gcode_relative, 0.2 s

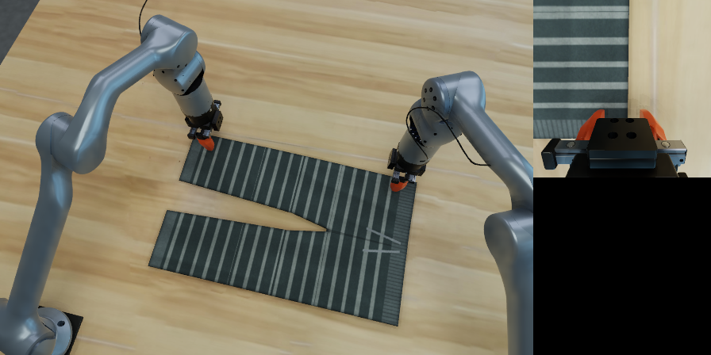R 456 -204 21, 0 0 -100, 100 -6 0, 44. L 473 206 19, -1 -14 -99, 100 -4 0, 45. Camera 28 -7 918, 38 8 -92, 20 -98 0

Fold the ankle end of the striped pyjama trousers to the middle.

T1 G91 G1 X0.5 Y-0.3 Z-3.6 A0.0 B0.0 C0.0 S45.4
T2 G91 G1 X-0.2 Y-0.1 Z-3.3 A0.0 B0.0 C0.0 S45.6
